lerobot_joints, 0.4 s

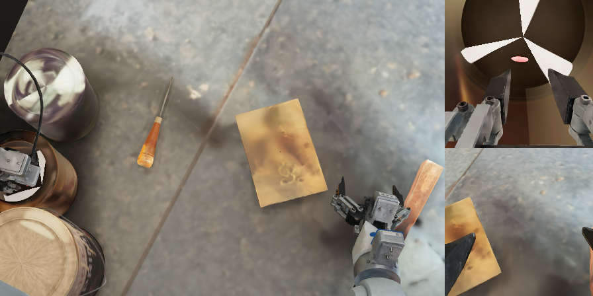R joints -90 69 23 115 21 -28 7, 427 -208 238, 81 12 -57, 14 -99 -1, 101. L joints 34 -9 53 -88 -2 10 35, 226 514 91, -1 1 -100, -100 -8 1, 37. Camera 136 3 1329, 24 8 -97, 31 -95 0
{"right_j1.pos": -90.4, "right_j2.pos": 69.0, "right_j3.pos": 22.6, "right_j4.pos": 115.4, "right_j5.pos": 20.5, "right_j6.pos": -27.7, "right_j7.pos": 7.4, "right_grip.pos": 100, "left_j1.pos": 33.9, "left_j2.pos": -9.1, "left_j3.pos": 53.1, "left_j4.pos": -87.5, "left_j5.pos": -2.3, "left_j6.pos": 10.5, "left_j7.pos": 34.7, "left_grip.pos": 36}

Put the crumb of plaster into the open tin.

{"right_j1.pos": -90.4, "right_j2.pos": 69.0, "right_j3.pos": 22.6, "right_j4.pos": 115.4, "right_j5.pos": 20.5, "right_j6.pos": -27.7, "right_j7.pos": 7.4, "right_grip.pos": 100, "left_j1.pos": 31.1, "left_j2.pos": -0.7, "left_j3.pos": 50.7, "left_j4.pos": -97.1, "left_j5.pos": -3.2, "left_j6.pos": 11.8, "left_j7.pos": 39.5, "left_grip.pos": 37}
